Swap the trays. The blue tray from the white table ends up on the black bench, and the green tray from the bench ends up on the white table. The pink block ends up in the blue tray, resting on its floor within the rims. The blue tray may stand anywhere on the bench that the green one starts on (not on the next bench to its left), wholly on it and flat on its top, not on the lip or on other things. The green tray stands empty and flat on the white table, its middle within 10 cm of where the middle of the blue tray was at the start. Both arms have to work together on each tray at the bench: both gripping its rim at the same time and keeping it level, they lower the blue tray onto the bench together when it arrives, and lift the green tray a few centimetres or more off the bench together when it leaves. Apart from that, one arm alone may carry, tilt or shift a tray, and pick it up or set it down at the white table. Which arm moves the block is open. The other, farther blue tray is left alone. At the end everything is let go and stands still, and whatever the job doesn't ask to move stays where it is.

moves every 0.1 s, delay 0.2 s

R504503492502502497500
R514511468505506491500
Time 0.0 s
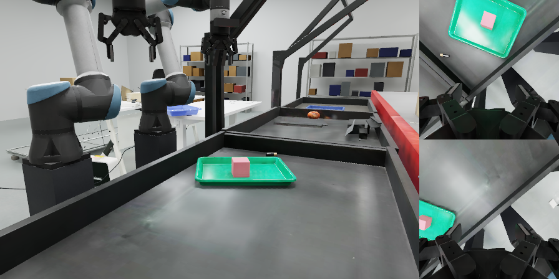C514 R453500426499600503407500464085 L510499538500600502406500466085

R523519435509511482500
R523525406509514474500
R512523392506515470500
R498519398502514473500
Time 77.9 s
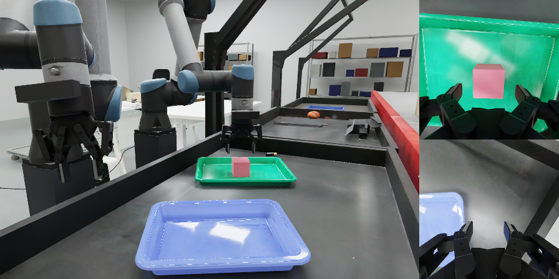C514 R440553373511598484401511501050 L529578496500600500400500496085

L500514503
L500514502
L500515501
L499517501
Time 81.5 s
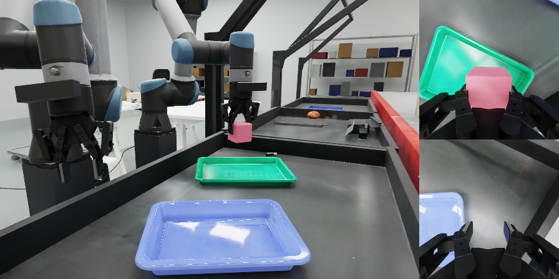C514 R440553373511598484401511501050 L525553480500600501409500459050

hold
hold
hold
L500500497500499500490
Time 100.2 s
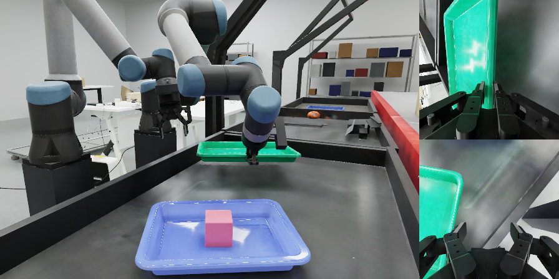C514 R470560490515594468403508479070 L532570468501566575499575434012

L510460507499513500490
L511455508500515499490
L510448510500519499490
L510446510500521499490
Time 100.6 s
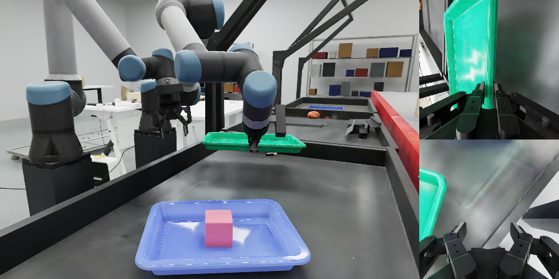C514 R470560490515594468403508479070 L536558471512566574489575435012

L507445511500522500490
L506447510500522499490
L503449510500523499490
L502451510499523499490
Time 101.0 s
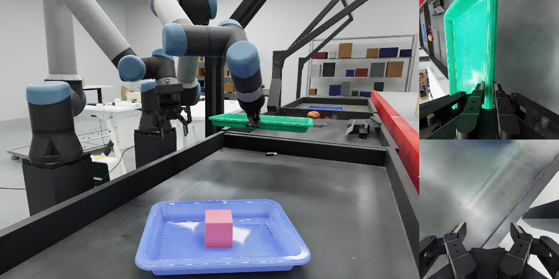C514 R470560490515594468403508479070 L538540475531565569472576441012

L500453510500523499490
L500454510500522499490
L498455510500523499490
L498456510499523499490
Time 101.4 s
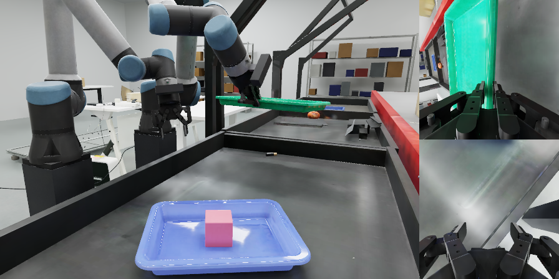C514 R470560490515594468403508479070 L539524479549565558457576451012

L496457510499523499490
L496458510499522499490
L494459511499523499490
L493459511499523499490
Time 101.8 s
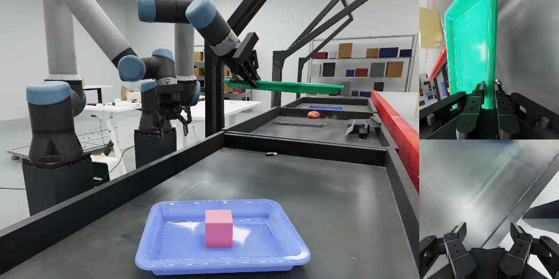C514 R470560490515594468403508479070 L538511483562565545447576463012

L492459511499523499490
L492460511499522499490
L491461512499523500490
L490461512499523500490
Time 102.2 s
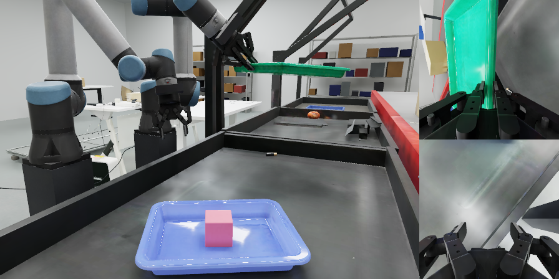C514 R470560490515594468403508479070 L535496488573564523438576482012

L489461513499523500490
L488461513499522499490
L487461514499522499490
L487461514499523499490
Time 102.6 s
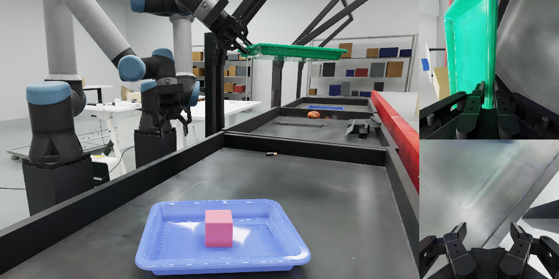C514 R470560490515594468403508479070 L531483492576565501435576500012

L486462515499523500490
L485462516499523500490
L484462517499522500490
L484461518499522500490
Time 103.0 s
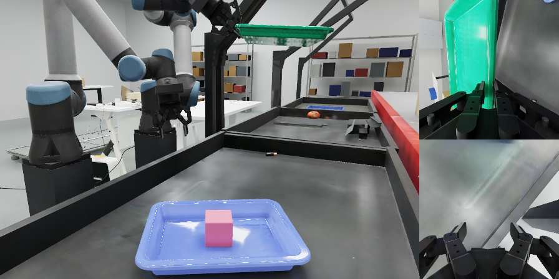C514 R470560490515594468403508479070 L526470497574565480438576518012

L484461519499522500490
L483460520499522500490
L482459522498522500490
L481457523498522500490
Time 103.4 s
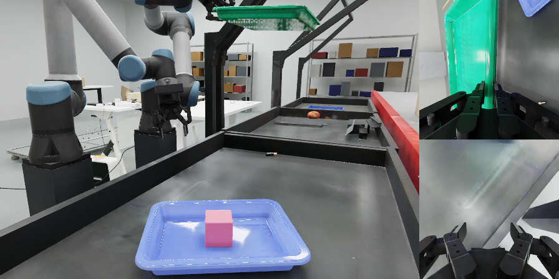C514 R470560490515594468403508479070 L520458504565565461445576535012

L480455526498522499490
L480454527499522499490
L478453530499521499490
L477453531499520500490
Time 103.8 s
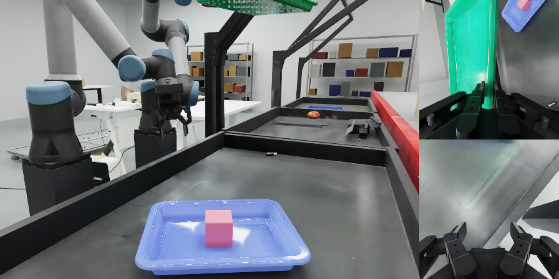C514 R470560490515594468403508479070 L513444512551565444457576549012

L475452534498519500490
L476451536498518500490
L476451538499516499490
L476451539499514499490
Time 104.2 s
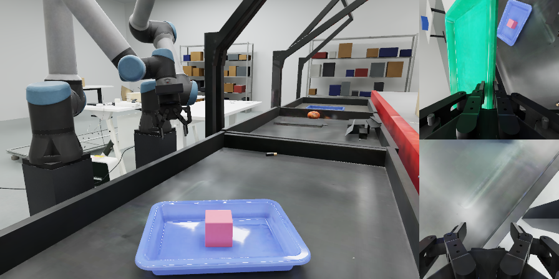C514 R470560490515594468403508479070 L505428523535565432470576557012

L476453540499511499490
L477453541499509500490
L478455543500505499490
L479455544
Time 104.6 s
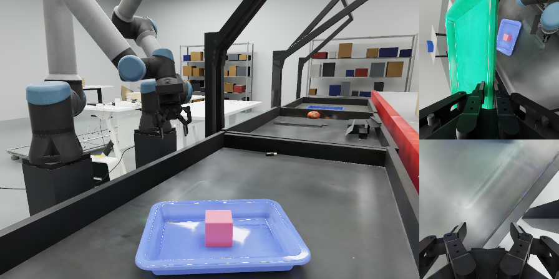C514 R470560490515594468403508479070 L496412537524565428479576561012

L481457544499498499490
L483458544499496500490
L486460545499492500490
L487461546500489499490
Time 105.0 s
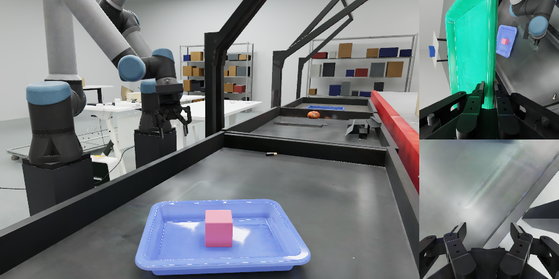C514 R470560490515594468403508479070 L490397553524564427479576561012

L489464546500485499490
L490465545500483499490
L493470540500482499490
L495474535500483499490
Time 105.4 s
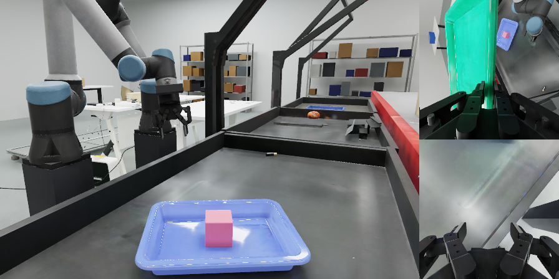C514 R470560490515594468403508479070 L486385567533565431471576558012

L497482526500486499490
L498485520500489499490
L499492510500494499490
L499495504
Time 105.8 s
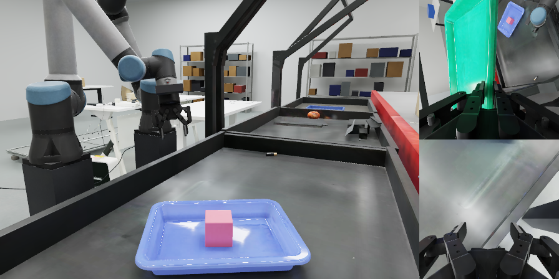C514 R470560490515594468403508479070 L485377579546564439460577551012

hold
L498498499
L498498499
L498498499
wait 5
L503501503500499500490
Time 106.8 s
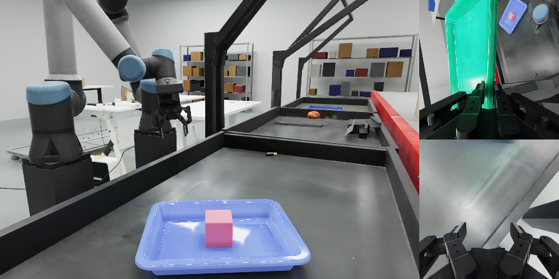C514 R470560490515594468403508479070 L485376581549564441459577549012

L510504512500495500490
L519509526500489501490
L527516543499483501490
L531523558498479501490
L531530574498475501490
L525536586498471501490
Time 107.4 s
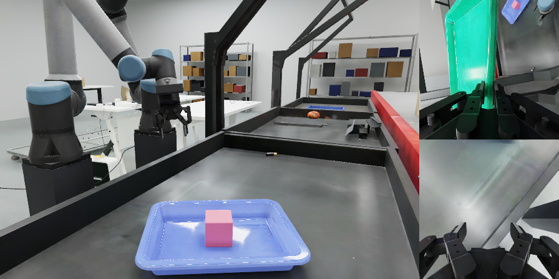C514 R470560490515594468403508479070 L493380594559564450451577540012

L515543597497468501490
L501549604497466500490
L485554607496466500490
L469559604497465499490
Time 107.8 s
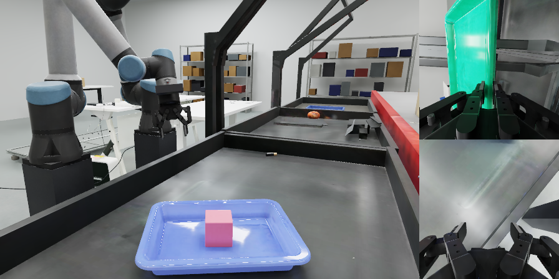C514 R470560490515594468403508479070 L499394627573563473440578517012

L455562598496466499490
L444562587497467498490
L436559574497469498490
L434556559498471498490
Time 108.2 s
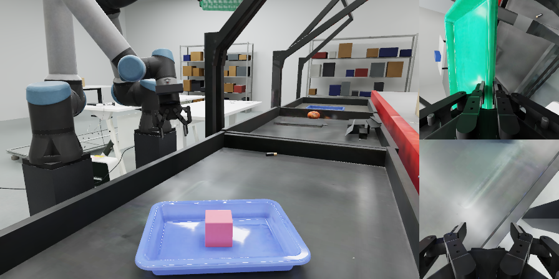C514 R470560490515594468403508479070 L486415662579561504440579487012

L437550546498475498490
L445542533498480499490
L457532522498485499490
L473521512499491499490
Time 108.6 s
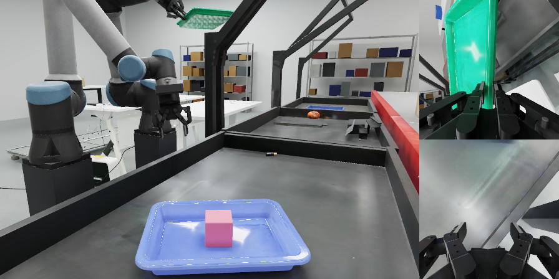C514 R470560490515594468403508479070 L463433681576559528450580467012

L488511506499496499490
L497505502
L500503501
L500502501
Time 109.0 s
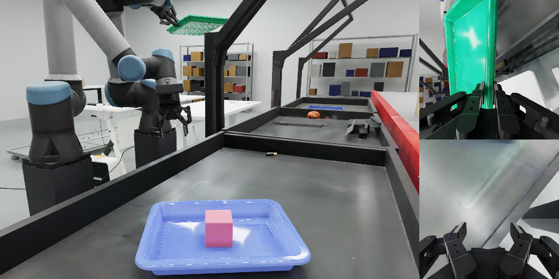C514 R470560490515594468403508479070 L457437684574558533454580463012

L500502501
L500502501
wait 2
L500503503500499501490
L499509513
L498519527500497502490
L496530543500496502490
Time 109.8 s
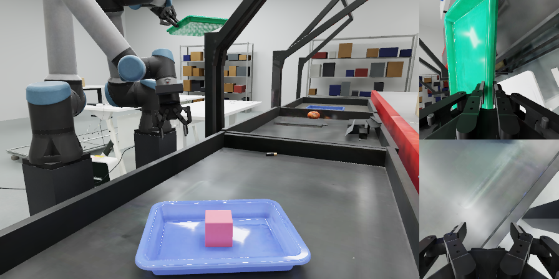C514 R470560490515594468403508479070 L457438684574559534453580462012

L494541555500494503490
L492552564500493503490
L491562569500491504490
L490571572500490504490
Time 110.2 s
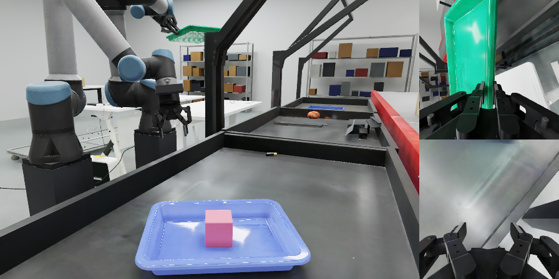C514 R470560490515594468403508479070 L455452703569561538453579459012

L488580573500490504490
L487587571500489503490
L486593566500489503490
L485596559500488503490
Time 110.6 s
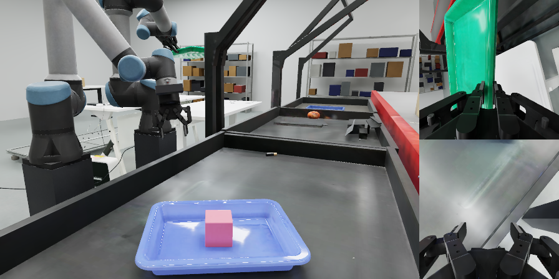C514 R470560490515594468403508479070 L451475726562564546455577455012

L485599551500488503490
L484598542501488503490
L485595533501488502490
L485589525502489502490
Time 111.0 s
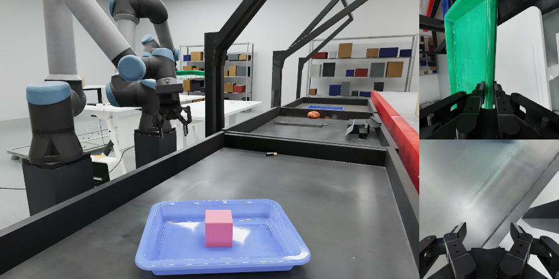C514 R470560490515594468403508479070 L445514749551566556460575448012

L486582517501489501490
L487573511501491502490
L489563506501492501490
L492551502501494501490
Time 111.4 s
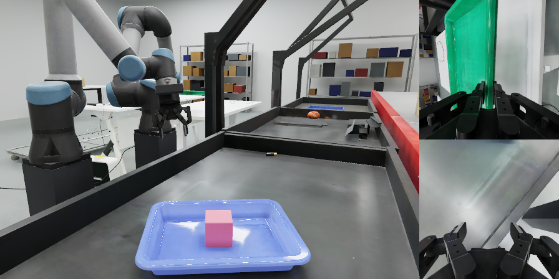C514 R470560490515594468403508479070 L439544756541565563466576444012

L494538500501495500490
L497523499501497500490
L499510500
L501503500
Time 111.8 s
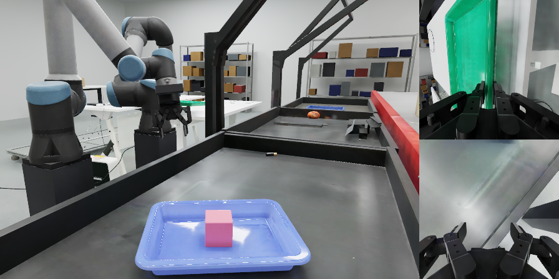C514 R470560490515594468403508479070 L436559757536565567469576443012

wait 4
L502504500
L502507501
L502509501
L502509502
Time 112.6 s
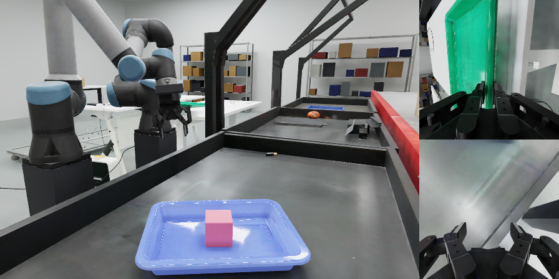C514 R470560490515594468403508479070 L437560757536565567469576443012

L502508501
L502507502
L501506501
L501505501
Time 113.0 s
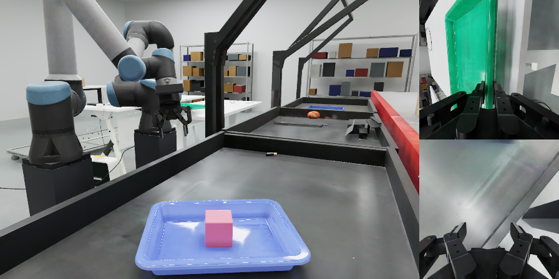C514 R470560490515594468403508479070 L437563757536565567469576443012

L501505501
L502504501
L502504502
L502503501
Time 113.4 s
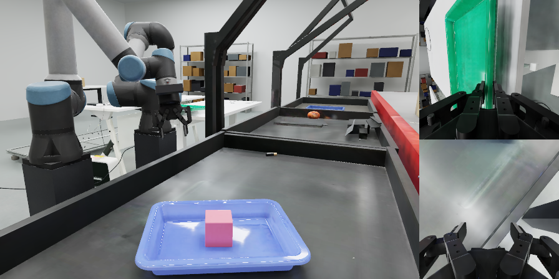C514 R470560490515594468403508479070 L437565757536565567469576443012

L501504501
L501503501
L501503501
L501502501
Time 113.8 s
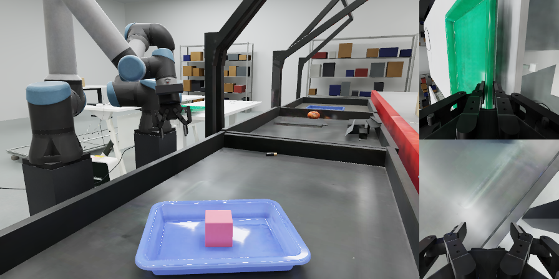C514 R470560490515594468403508479070 L438567757536565567469576443012

L501502501
L501502501
L501502501
L501502501
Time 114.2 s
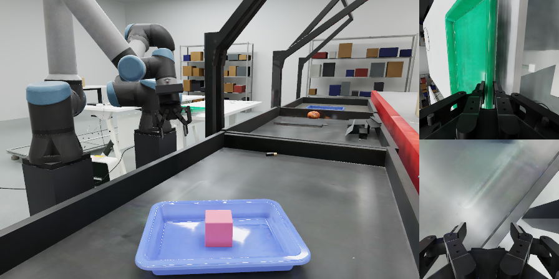C514 R470560490515594468403508479070 L438568757536565567469576443012

L501502501
L501502501
L501502501
L501502501
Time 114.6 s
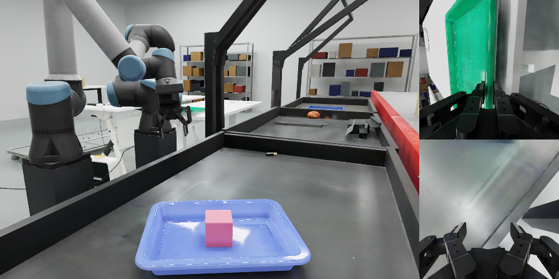C514 R470560490515594468403508479070 L438569757536565567469576443012

L502502501
L501502501
L501501501
hold
